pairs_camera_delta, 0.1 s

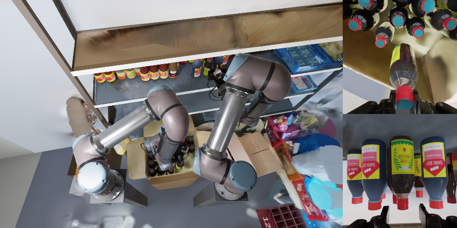R 271 -291 1117, -18 -80 57, -98 16 -9, 49. L 66 330 1280, 32 76 57, 76 -56 32, 28. Camera 980, 0 -50 -87

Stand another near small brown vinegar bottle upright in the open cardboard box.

R: position x=+0 y=-2 z=+0 rotation rx=+0.1 ry=+0.0 rz=+0.2 grip=+1 | L: position x=+4 y=+20 z=+23 rotation rx=+0.0 ry=+0.1 rz=+0.1 grip=-28
